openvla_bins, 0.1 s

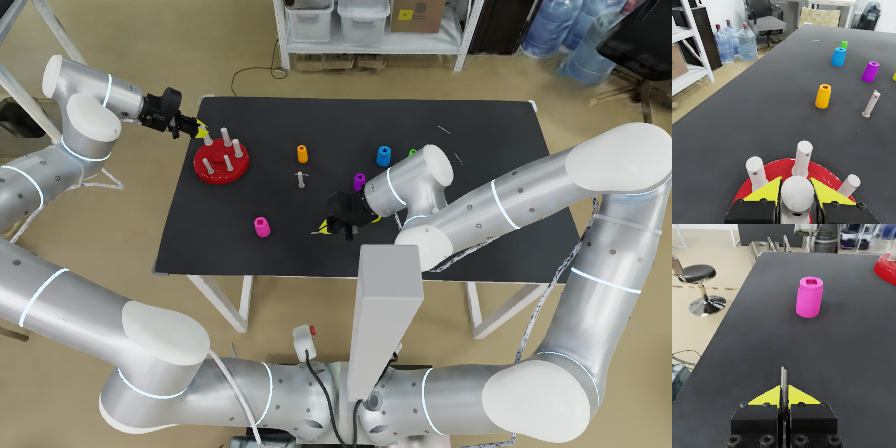R -30 16 1048, -70 40 59, -7 -86 50, 3. L -391 -272 1118, 70 17 69, 31 80 -51, 19. Camera 969, -1 -50 -87

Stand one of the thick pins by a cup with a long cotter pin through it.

125 132 126 127 131 130 0 133 136 120 128 129 133 0
